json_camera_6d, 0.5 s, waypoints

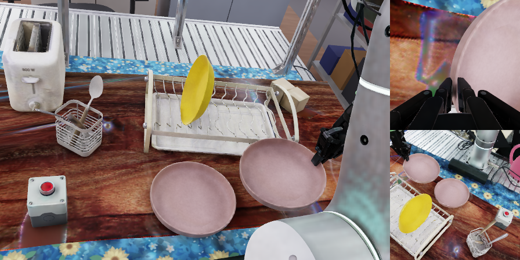R 309 77 909, -46 71 54, -82 -11 -56, 3. Camera 732, 20 -71 -68
{"arm": {"position": [0.309, 0.077, 0.909], "rotation": [0.337, 0.699, -0.631, -0.824, -0.106, -0.557], "gripper": 0.003}}

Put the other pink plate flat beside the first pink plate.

{"arm": {"position": [0.320, 0.121, 0.951], "rotation": [0.354, 0.693, -0.629, -0.770, -0.165, -0.616], "gripper": 0.000}}
